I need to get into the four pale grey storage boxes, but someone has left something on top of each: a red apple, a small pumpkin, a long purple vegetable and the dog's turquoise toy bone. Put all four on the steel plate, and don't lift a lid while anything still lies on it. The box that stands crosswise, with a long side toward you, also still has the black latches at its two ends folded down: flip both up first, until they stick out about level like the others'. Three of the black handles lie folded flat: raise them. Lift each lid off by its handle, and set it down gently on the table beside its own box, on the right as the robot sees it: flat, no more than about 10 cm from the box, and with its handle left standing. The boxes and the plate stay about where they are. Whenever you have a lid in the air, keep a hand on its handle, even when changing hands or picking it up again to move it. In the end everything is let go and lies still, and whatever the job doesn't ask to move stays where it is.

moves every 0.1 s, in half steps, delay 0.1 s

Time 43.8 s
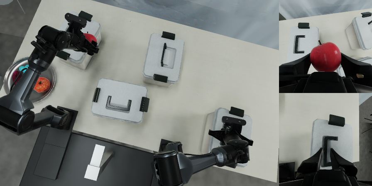C576 R614705255533590528593474474022 L458682347522588542593493464079

L325512494500452507490
L329518492497454508490
L337528487494456506490
L339536484492458505490
L346552484494460506490
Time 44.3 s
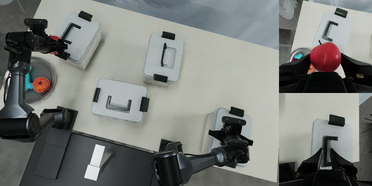C576 R614705255533590528593474474022 L419691345502592540600496504079

L349566486497462508490
L363588487500464507490
L376604489502466508490
L406616494502468508490
L430620498502468508490
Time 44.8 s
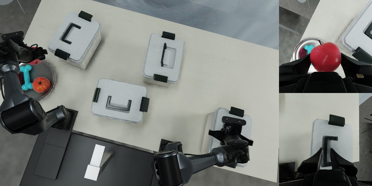C576 R614705255533590528593474474022 L393713341491594532595499530079

L457604501503476509490
L472586506505484510490
L480560509506492509490
L484544511508498510490
L485526512507500507490
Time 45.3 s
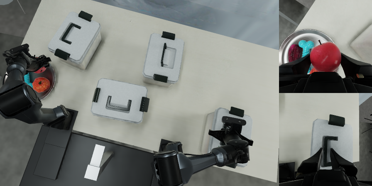C576 R614705255533590528593474474022 L390733340487595529591500542079

L485516512507502507490
L486506510506502506490
L486500510506502506490
L487494508506502506490
L488494507506502506490
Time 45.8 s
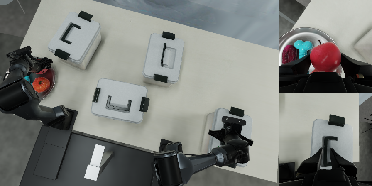C576 R614705255533590528593474474022 L389738341485594530591501542079

L490494505504502505490
L491494503504502505490
L491494503
L491494503
L492494502
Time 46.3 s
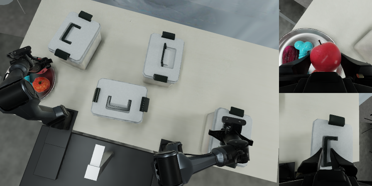C576 R614705255533590528593474474022 L389738341485594531591501542079

L494496501
L494496501
L494496501
L497496501
L497496501
